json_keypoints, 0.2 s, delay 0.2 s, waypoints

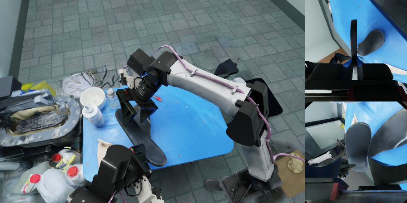R 334 35 325, -15 68 -72, 19 -69 -70, 86. L 234 40 306, 26 -68 -69, -19 66 -73, 8. Camera 115 47 860, 44 -17 -88, -36 -93 0
{"right": {"points": [352.2, -46.2, 411.6, 324.4, 72.2, 362.4, 344.4, -1.4, 288.5]}, "left": {"points": [203.4, 121.1, 388.6, 231.6, 48.8, 296.0, 236.9, 30.3, 316.3]}}

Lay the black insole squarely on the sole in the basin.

{"right": {"points": [361.7, -76.1, 430.0, 336.4, 42.1, 378.6, 357.6, -33.4, 305.8]}, "left": {"points": [203.5, 118.2, 394.9, 233.5, 41.4, 307.1, 236.3, 28.2, 321.9]}}
